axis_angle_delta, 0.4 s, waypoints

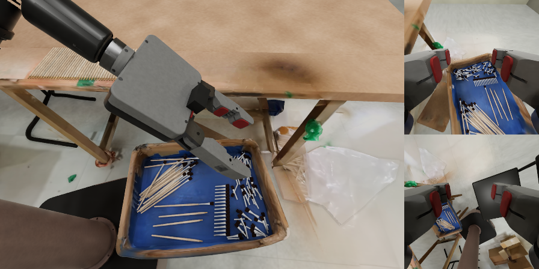R 414 -423 347, 29 -1 -96, -65 -74 -18, 106. L 564 11 222, 66 -38 -65, -49 -87 1, 106. Camera 437 -139 562, 13 51 -85, 96 -28 -2

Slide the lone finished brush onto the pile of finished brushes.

right rotation: -0.28 -0.69 0.67 0.2; gripper: 10.6
left position: -10.6 -2.9 -13.6; rotation: 0.39 0.48 -0.79 10.8
